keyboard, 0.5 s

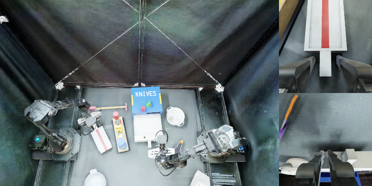R 137 1176 213, -4 82 57, -100 -1 -6, 4. L -273 1208 342, 29 82 -49, -87 1 -50, 44. Camera 1228, 1 90 44, 100 -2 0

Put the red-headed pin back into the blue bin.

R> x1 L> d2 r69 w1 q1 x8
